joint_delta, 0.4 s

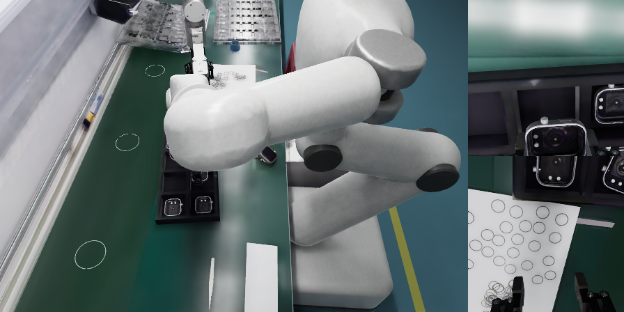R joints 104 47 -127 -104 25 33 55, 379 -208 118, 0 0 -100, 96 27 0, 47. L joints -97 29 127 -103 7 -10 -55, 339 128 71, -2 0 -100, -14 99 0, 52. Camera 199 689 818, 5 -64 -77, -100 -8 0

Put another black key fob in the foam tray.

R500500500500500500500501 L511506492497511509493485
